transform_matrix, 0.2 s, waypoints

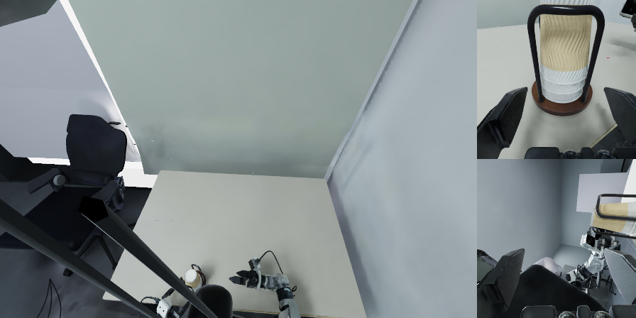R 213 -47 147, 3 94 35, 1 35 -94, 81. L 160 177 57, 82 -55 -15, -55 -83 0, 81. Camera -46 -65 1106, 71 3 -71, 5 -100 1
right matrix: 1.000 0.008 0.026 0.213 -0.027 0.352 0.935 -0.047 -0.001 -0.936 0.352 0.147; gripper: 0.081
left matrix: 0.129 -0.554 0.822 0.160 -0.084 -0.833 -0.548 0.177 0.988 0.002 -0.154 0.057; gripper: 0.081

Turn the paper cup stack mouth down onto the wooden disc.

right matrix: 1.000 0.008 0.025 0.213 -0.026 0.353 0.935 -0.047 -0.001 -0.935 0.353 0.147; gripper: 0.082
left matrix: 0.132 -0.544 0.829 0.159 -0.081 -0.839 -0.538 0.180 0.988 0.004 -0.155 0.060; gripper: 0.082
